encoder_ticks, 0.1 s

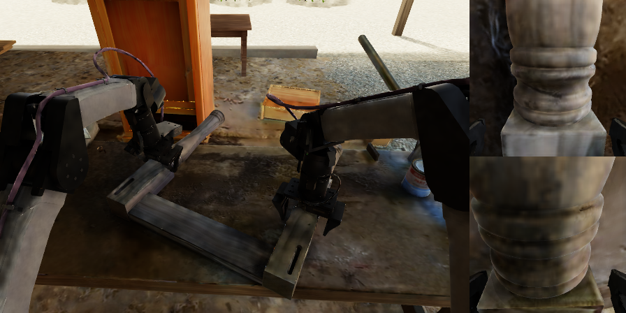R joints 23 118 84 -61 -5 50, 323 -158 38, -12 3 -99, -46 -89 3, 90. L joints -11 143 128 -64 3 16, 518 202 49, 17 -8 -98, -46 -89 0, 90. Camera -82 1 555, 78 -1 -63, -1 -100 0
2310,3392,3001,1349,1995,2615,90,1926,3678,3503,1320,2081,2230,90

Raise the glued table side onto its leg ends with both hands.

2310,3397,2990,1380,1997,2617,85,1922,3684,3477,1349,2081,2228,86
